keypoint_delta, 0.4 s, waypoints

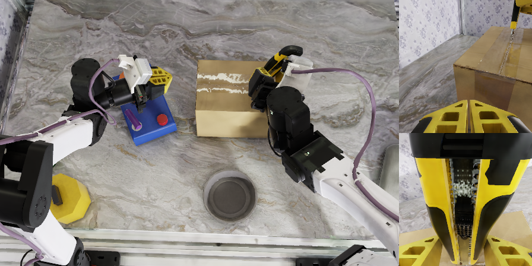R 133 707 394, -7 33 94, 94 34 -5, 35. L -93 764 419, 91 14 38, 39 0 -92, 0. Camera 935, -2 94 35, 100 2 0

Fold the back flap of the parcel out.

R510490496523507497458483502 L500500501500501498500501498
